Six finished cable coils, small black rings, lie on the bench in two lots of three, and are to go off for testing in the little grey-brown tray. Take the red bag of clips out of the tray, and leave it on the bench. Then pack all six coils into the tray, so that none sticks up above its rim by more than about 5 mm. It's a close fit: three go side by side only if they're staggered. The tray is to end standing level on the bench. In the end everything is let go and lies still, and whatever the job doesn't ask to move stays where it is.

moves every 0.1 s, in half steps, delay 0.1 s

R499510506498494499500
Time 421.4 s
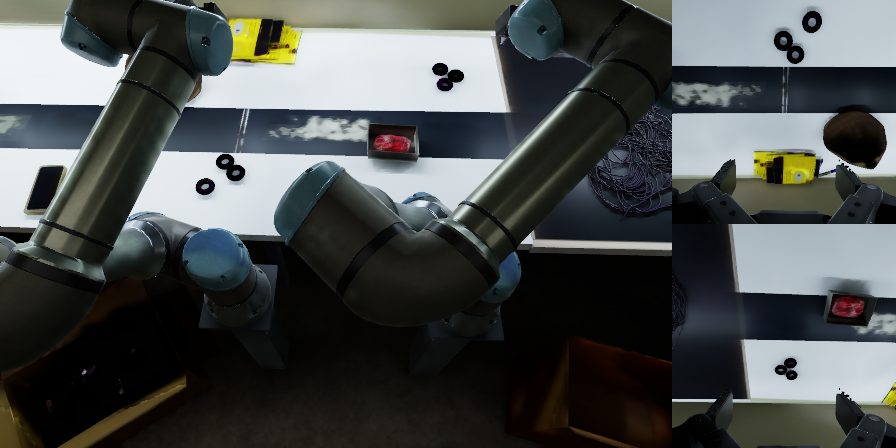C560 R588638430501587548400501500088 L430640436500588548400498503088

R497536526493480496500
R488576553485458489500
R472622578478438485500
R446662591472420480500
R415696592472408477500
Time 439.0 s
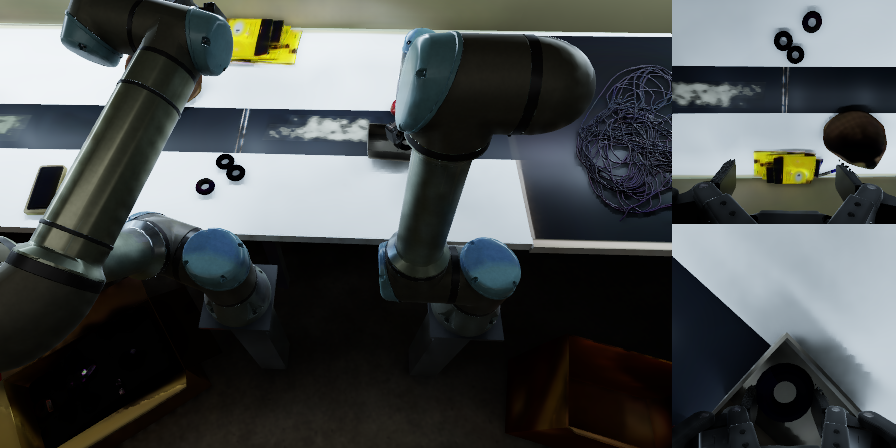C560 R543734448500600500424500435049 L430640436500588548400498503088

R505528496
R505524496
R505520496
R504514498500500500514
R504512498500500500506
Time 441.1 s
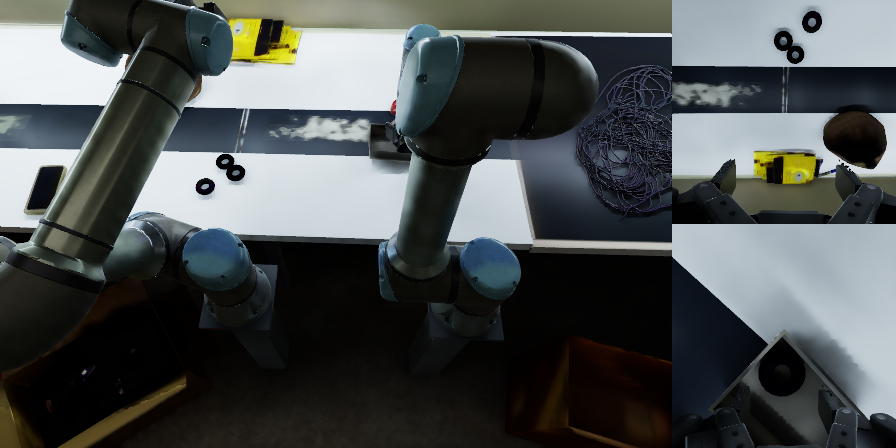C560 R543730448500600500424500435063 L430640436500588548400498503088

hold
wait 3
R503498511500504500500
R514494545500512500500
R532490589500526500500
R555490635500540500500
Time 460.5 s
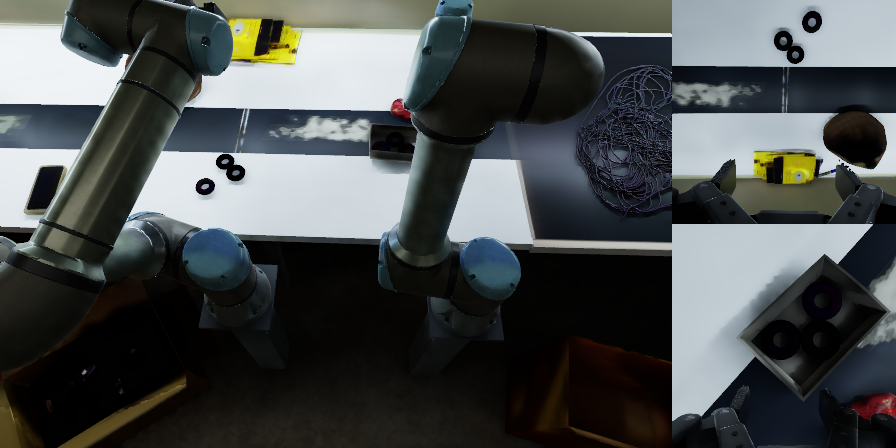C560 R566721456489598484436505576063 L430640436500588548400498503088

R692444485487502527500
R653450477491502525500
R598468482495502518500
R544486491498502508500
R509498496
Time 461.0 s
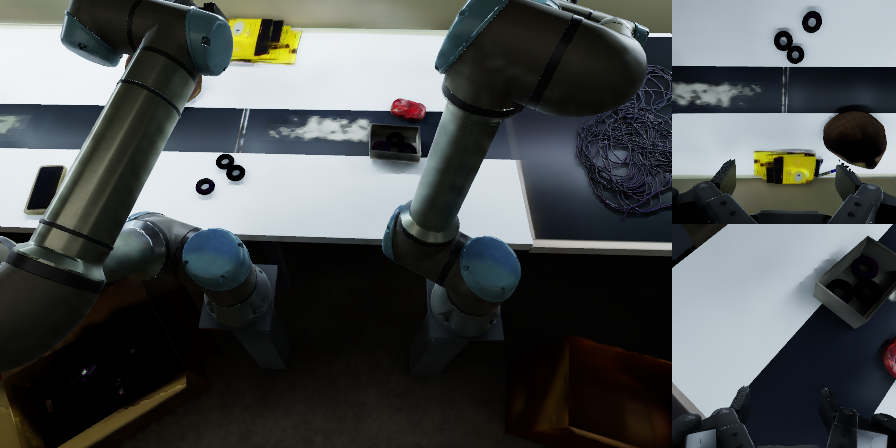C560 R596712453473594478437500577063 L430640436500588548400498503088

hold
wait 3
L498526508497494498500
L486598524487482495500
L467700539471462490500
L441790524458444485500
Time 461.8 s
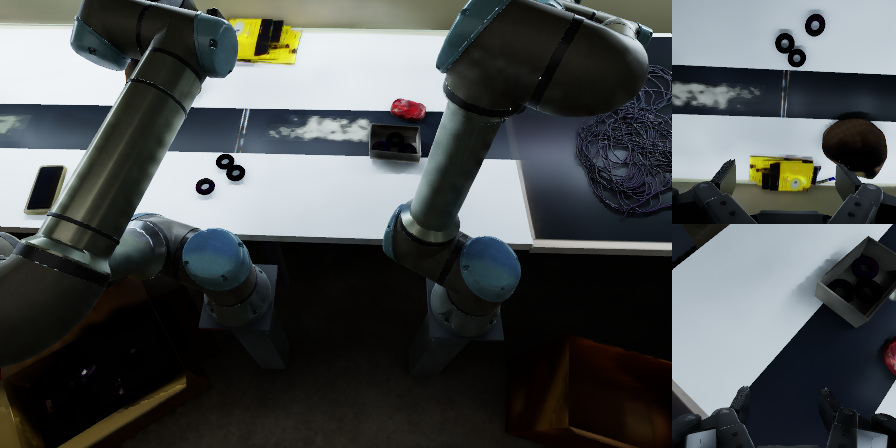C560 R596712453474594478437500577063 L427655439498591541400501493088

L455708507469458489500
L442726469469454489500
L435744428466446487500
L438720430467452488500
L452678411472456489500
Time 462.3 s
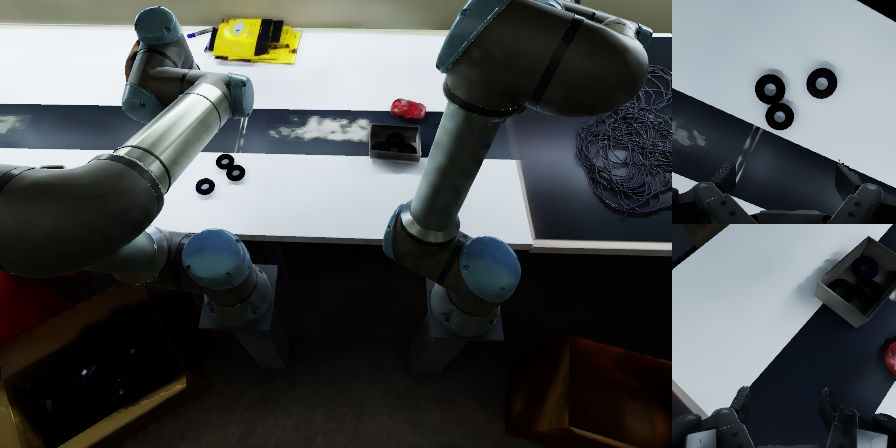C560 R596712453474594478437500577063 L413713431497599512412503452088

L462648405477462492500
L462652393475460491500
L486564448490482497500
L496516486
hold
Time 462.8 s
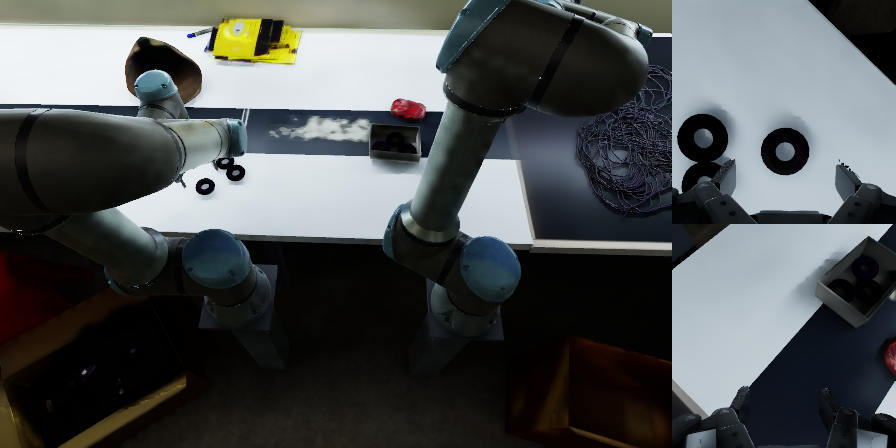C560 R596712453474594478437500577063 L408734417500600500423500436088

hold
hold
L500512500500500500476
L497522501500500500476
L497530501498500499476
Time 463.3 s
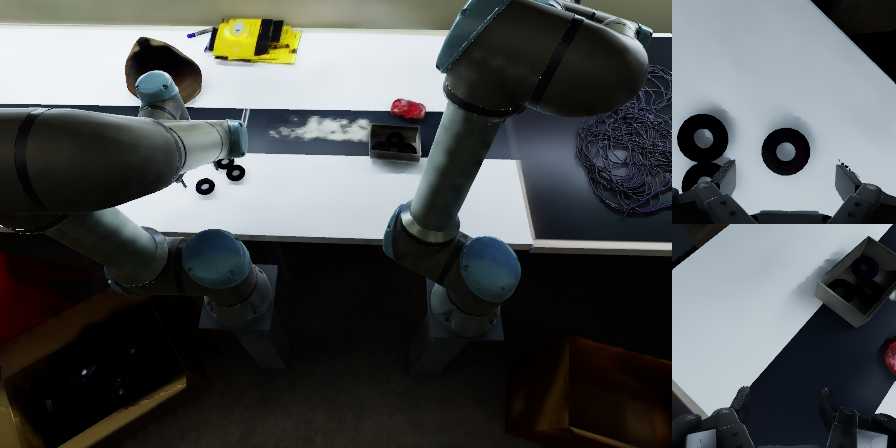C560 R596712453474594478437500577063 L408736417500600500423500436068

L497528501498500499492
L500526500
L501524498
L501520498
L501516498
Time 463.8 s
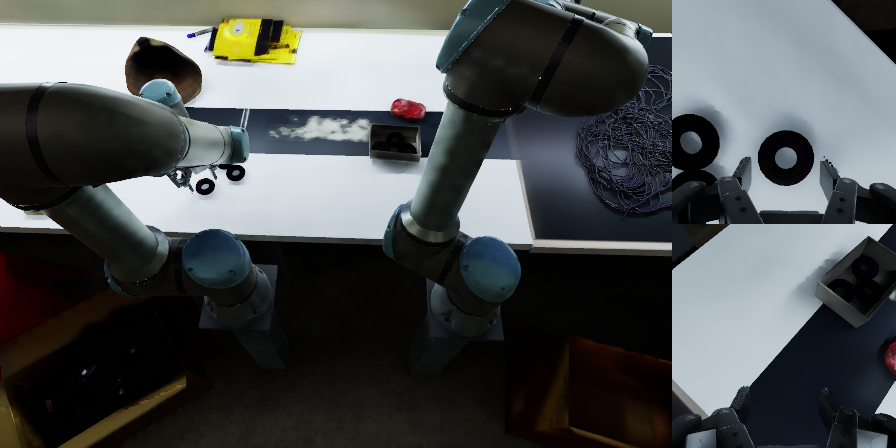C560 R596712453474594478437500577063 L408741417500600500423500436064

L500506500500500500460
L500500500500500500460
L500496500500500500460
L500494500500500500460
L500488500500500500460
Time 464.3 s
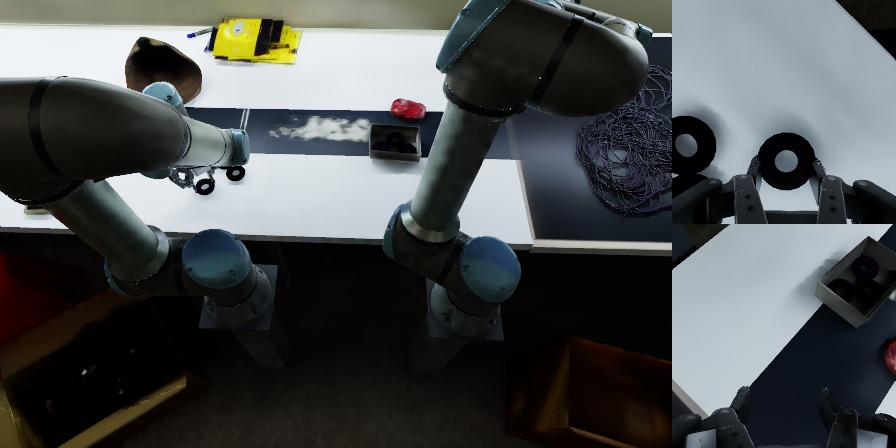C560 R596712453474594478437500577063 L408741417500600499423500436046

L501484503500500500460
L501476503502500501460
L501474503
L501468503
L501470503
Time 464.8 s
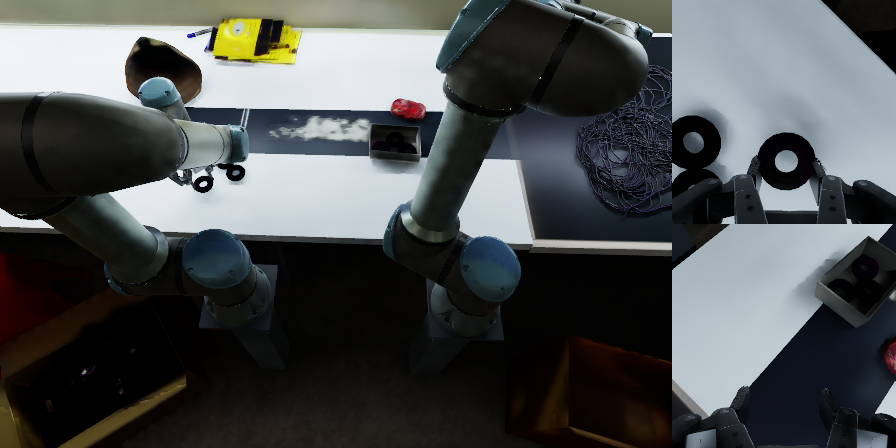C560 R596712453474594478437500577063 L408737417499600500423500436046

L501468503
L501470503
L501480503
L501490503
hold
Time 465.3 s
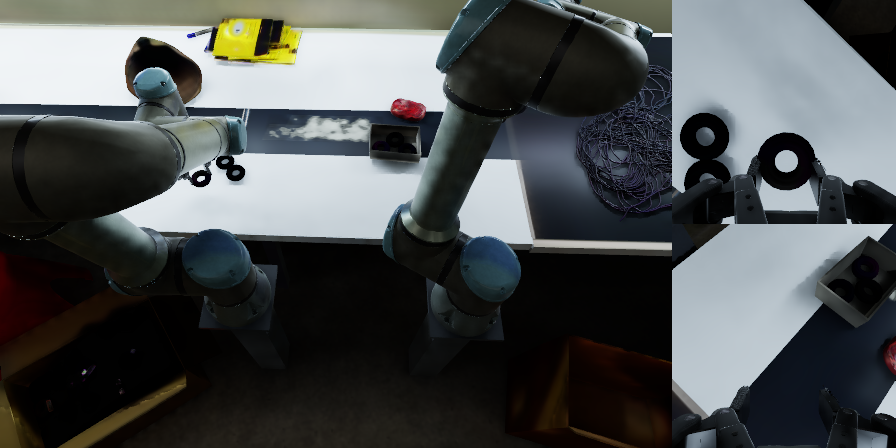C560 R596712453474594478437500577063 L408732417499600500423500436046

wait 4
L507498511
L530492540
L568486578
L614480615
L662480636
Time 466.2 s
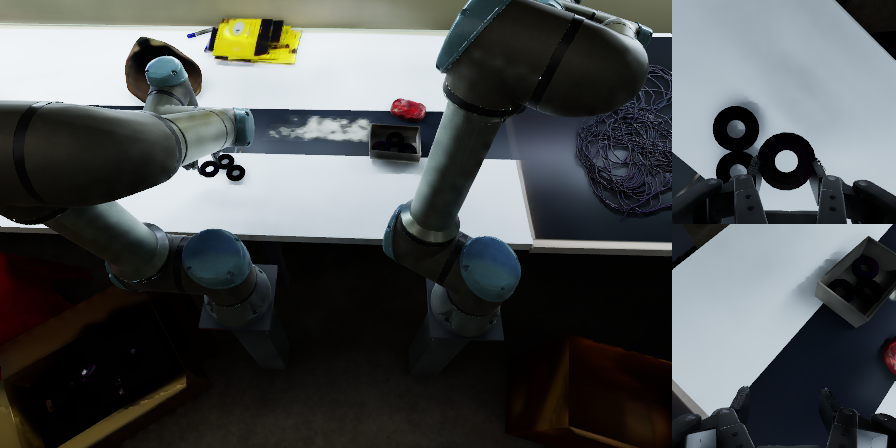C560 R596712453474594478437500577063 L418729429499600500423500436046

L709480642
L755484631
L791488608
L695494558
L706500534
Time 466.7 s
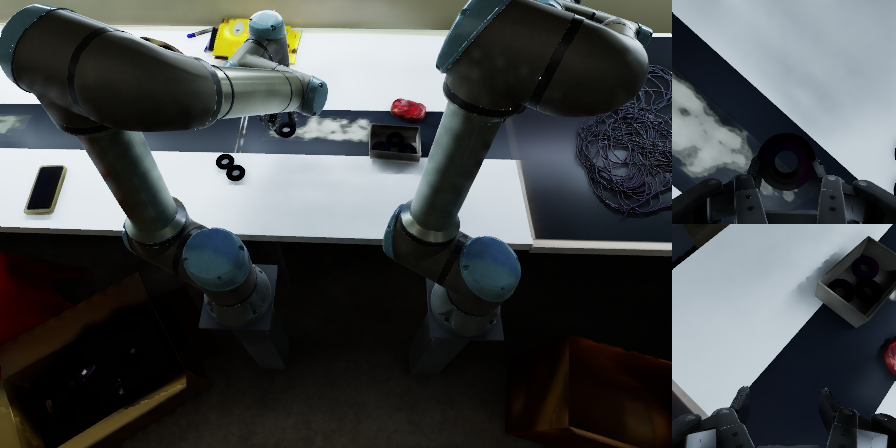C560 R596712453474594478437500577063 L473725456500600500423500436046

L733504511
L711504509
L696506483
L699510466
L749512446
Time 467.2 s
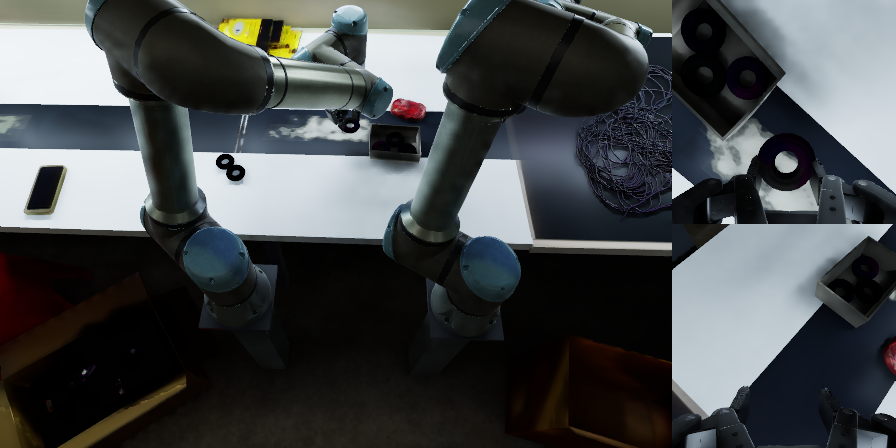C560 R596712453474594478437500577063 L519726455500600500423500436046

L684514443
L613510459
L550506480
L512504495
hold
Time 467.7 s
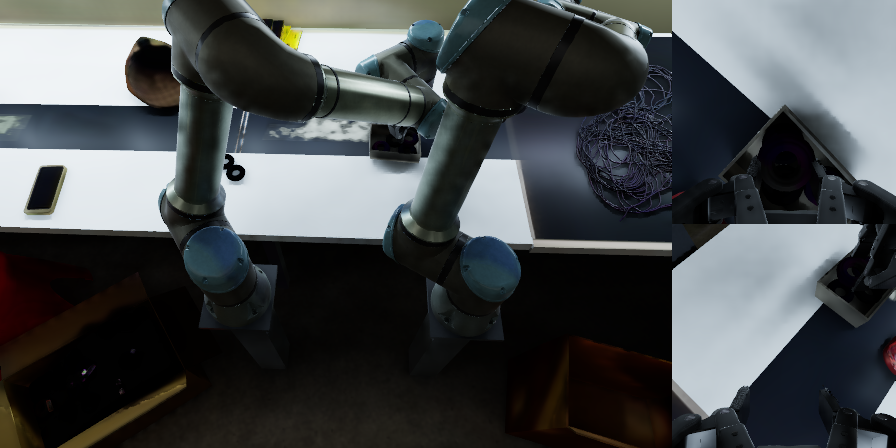C560 R596712453474594478437500577063 L544727447500600500423500436046

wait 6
L499512502
L501522503
L499522502
L499520502
L497520501
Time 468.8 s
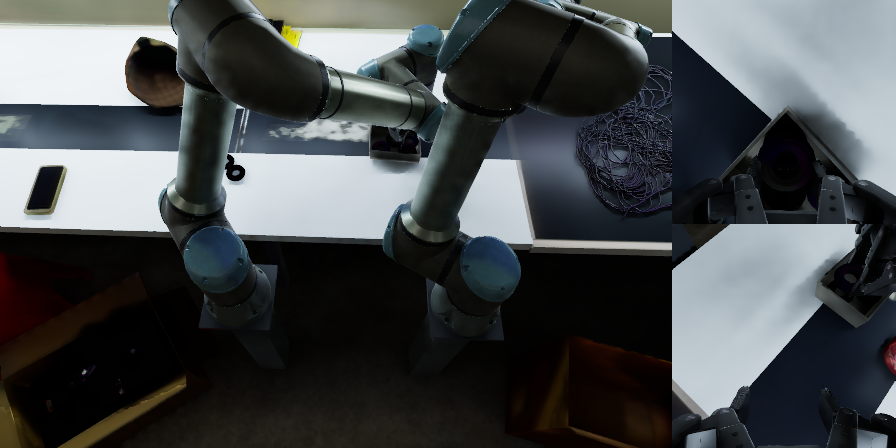C560 R596712453474594478437500577063 L544731448500600500423500436046

L497516501
L498514499
L500514500
L501518498
L502514497
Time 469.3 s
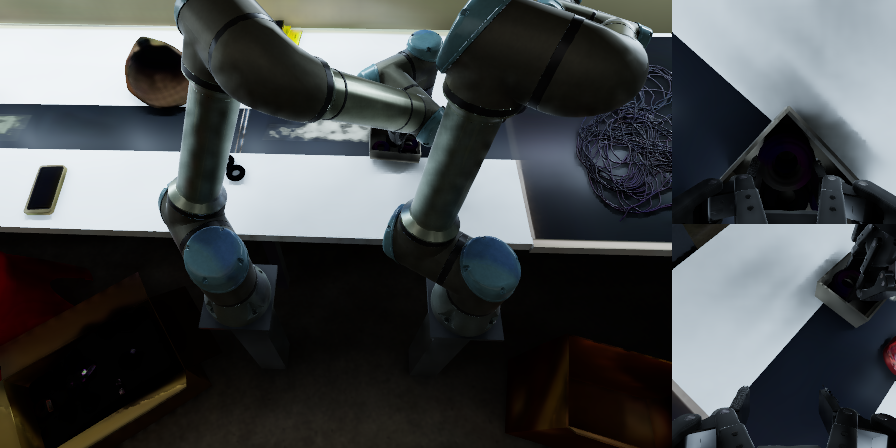C560 R596712453474594478437500577063 L545734448500600500423500436046

L502510497500500500514
L501508498500500500509
L498506499500500500509
L498502499498500499505
hold
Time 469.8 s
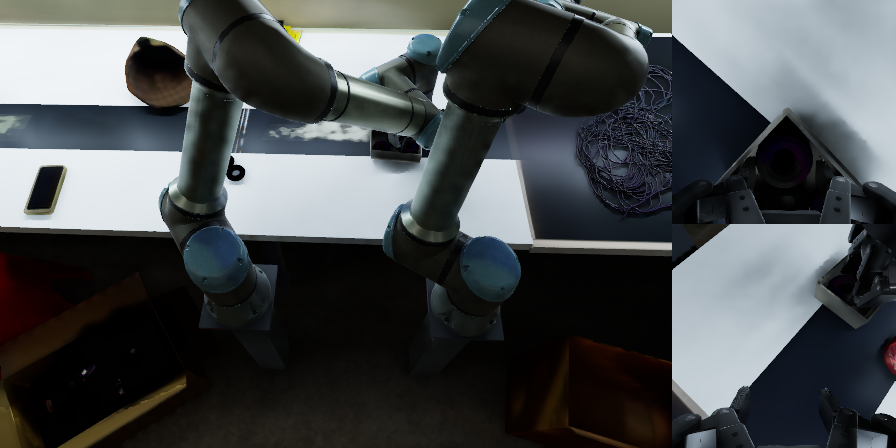C560 R596712453474594478437500577063 L545736447500600500423500436055

hold
L500494500
L500488500
L500478500
L500470500
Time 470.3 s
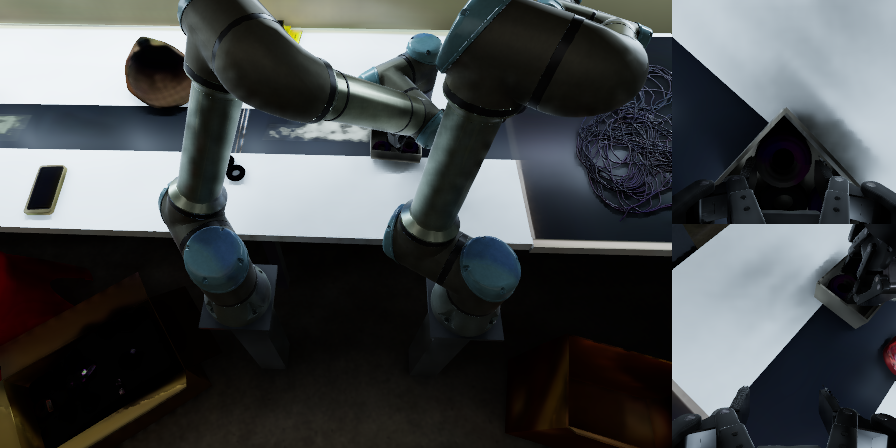C560 R596712453474594478437500577063 L545735447500600500423499436055

L499468502500500500509
L498468503500500500509
L500478504500500500509
L499488502
L501496503
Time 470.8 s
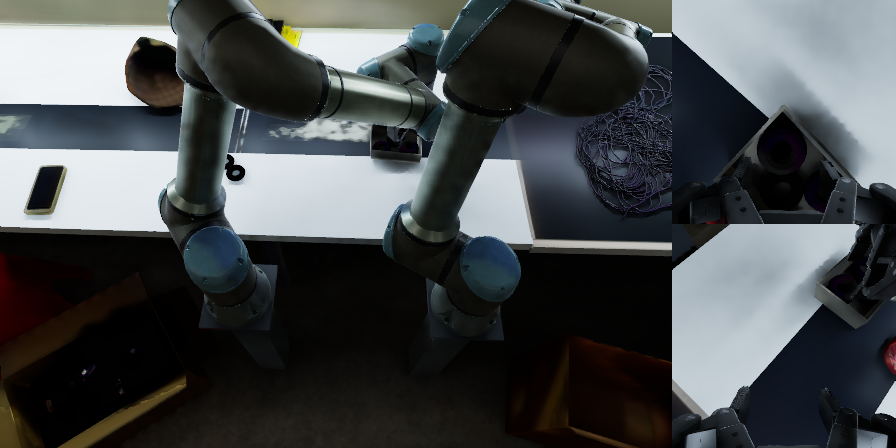C560 R596712453474594478437500577063 L544730447499600499423499436064

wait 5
L482498508
L431498528
L356498552
L281500566
L225502560
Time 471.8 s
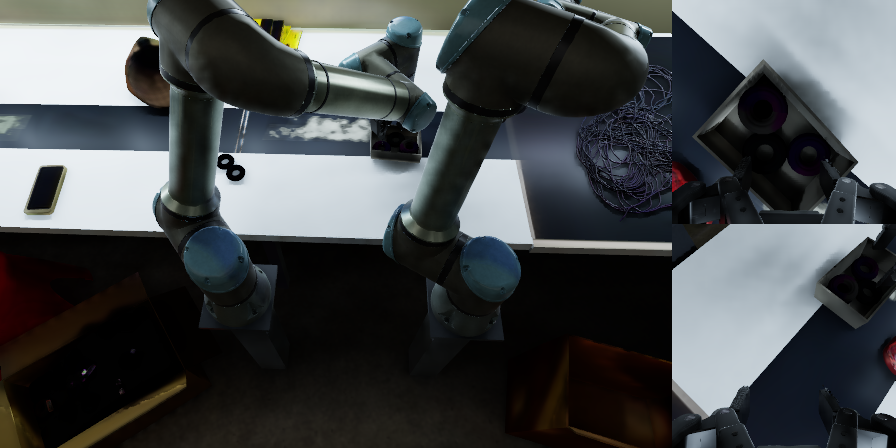C560 R596712453474594478437500577063 L523729456500600500423499436064

L187506534
L292506511
L288508485
L270512459
L293510459
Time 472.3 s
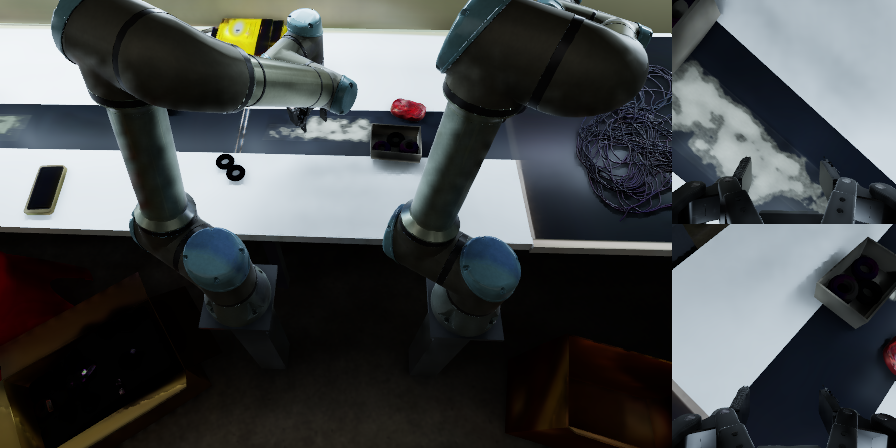C560 R596712453474594478437500577063 L465730458500600499423499436064

L319510441
L325514424
L287520393
L348516407
L410512435
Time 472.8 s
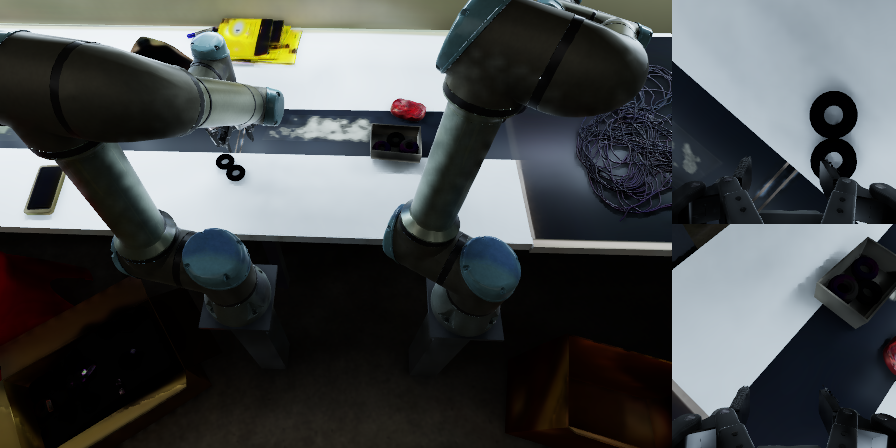C560 R596712453474594478437500577063 L422733439500600500423499436064

L462506469
L492504491
hold
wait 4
L501510498
L501520498
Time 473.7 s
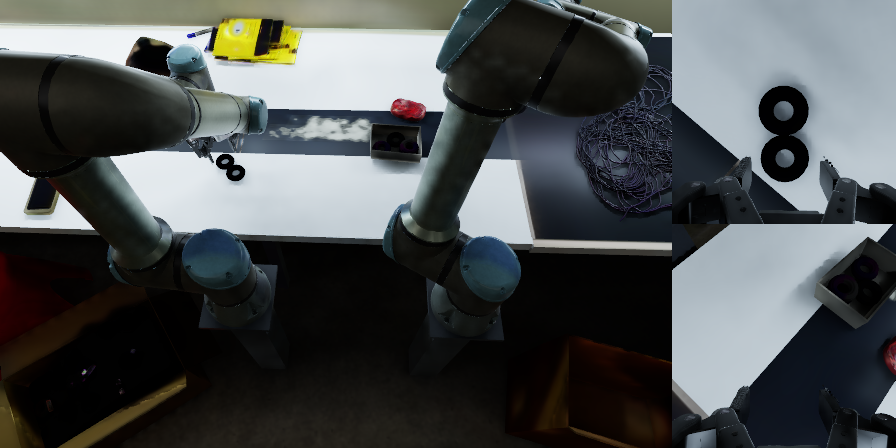C560 R596712453474594478437500577063 L419735436500600500423499436064

L501528498
L500528500
L500526500
L500524500
L501518498
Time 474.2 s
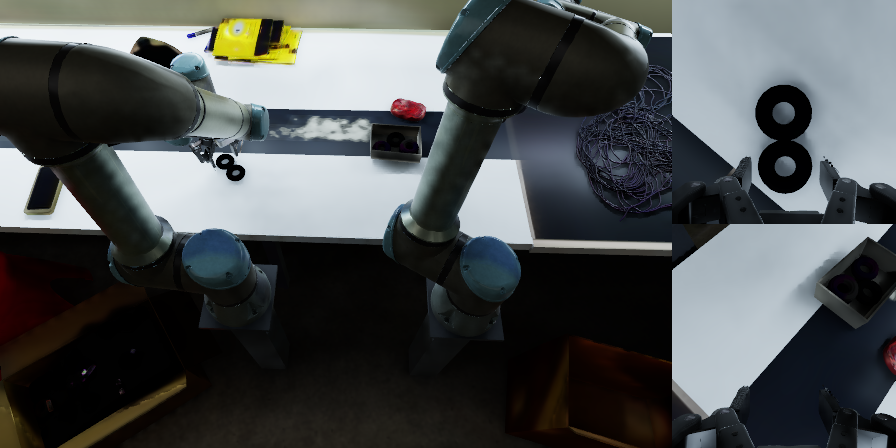C560 R596712453474594478437500577063 L419740436500600500423499436064

L501516498
L502506501500500500460
L502502501500500500460
L502494501500500500460
L501492503501500498460
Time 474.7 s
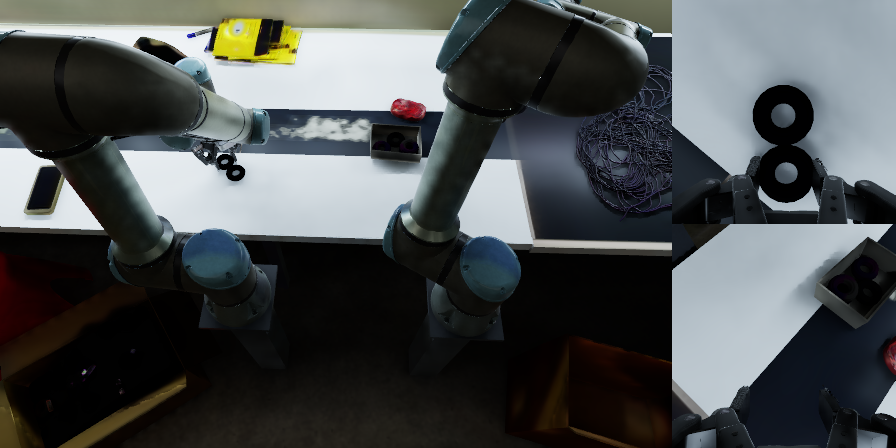C560 R596712453474594478437500577063 L420742436500600499423499436047

L501486503501500498460
L501484503502500501460
L501476503502500501460
L501472503
L499468502
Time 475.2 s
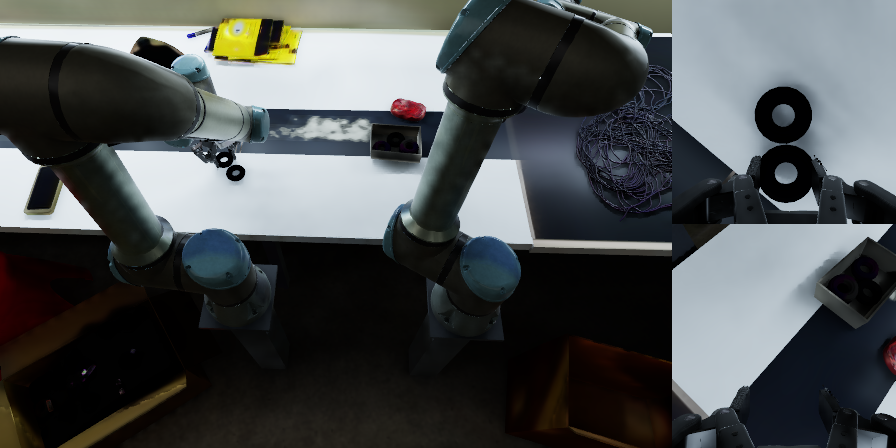C560 R596712453474594478437500577063 L420738436500600500423500436047

L500468504
L500468504
L500468504
L501478503
L501490503
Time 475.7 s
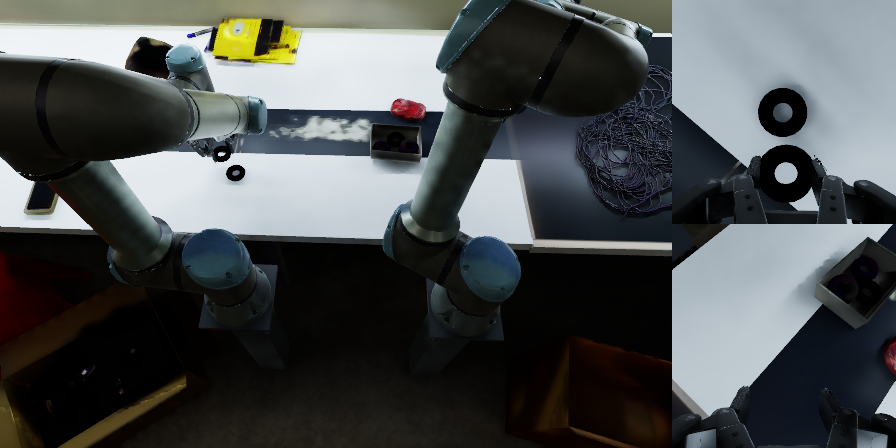C560 R596712453474594478437500577063 L419732436500600500423500436047

hold
hold
L512496511500502500490
L546492537500512500490
L596488570500524500490
L653484599500536500490
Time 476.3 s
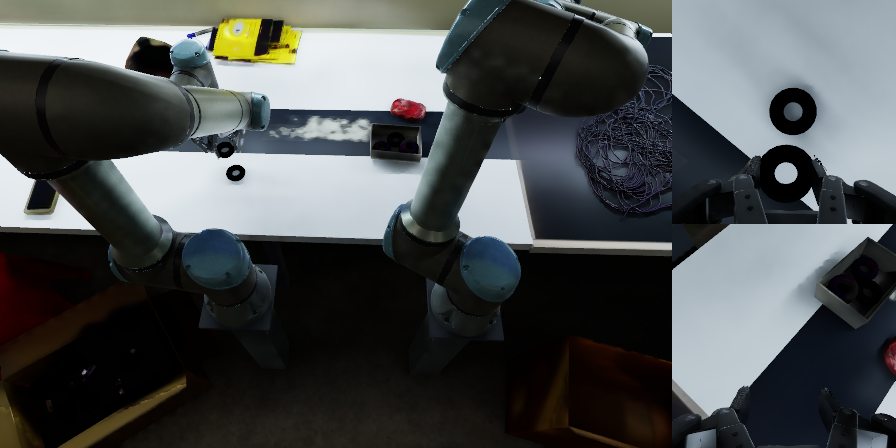C560 R596712453474594478437500577063 L427731442500600500419500441047

L705482609500544500490
L753484602500550500490
L786488580500554500490
L807492548500556500490
L700494520500536500490
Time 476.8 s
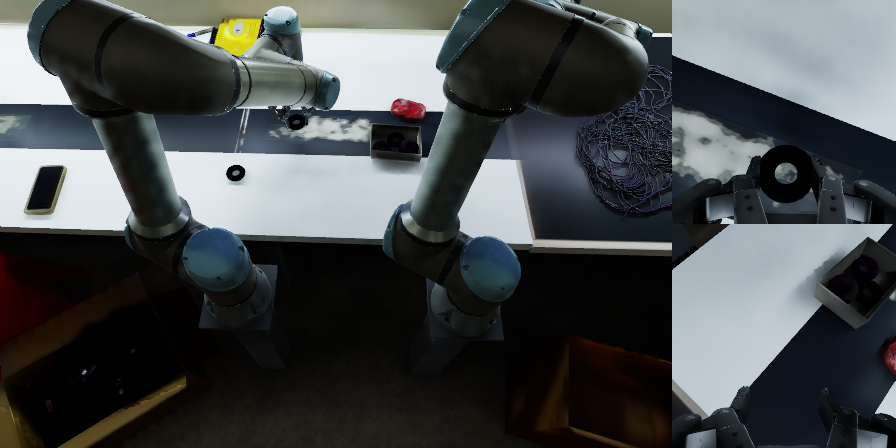C560 R596712453474594478437500577063 L483728462500600500403500477047

L695498496500534500490
L704500478499534502490
L757502460500544500490
L696504455500534500490
L624504464500522500490
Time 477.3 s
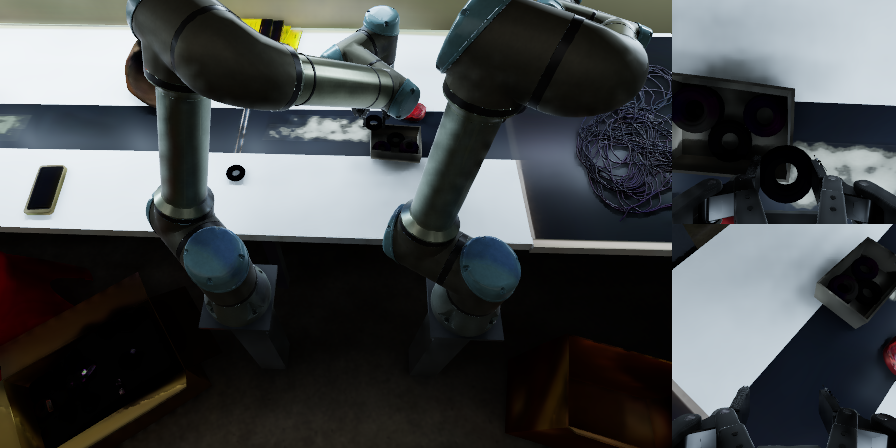C560 R596712453474594478437500577063 L533728456500600500400500507047

L556500483500510500490
L514500496
hold
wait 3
L500512500
L500522500
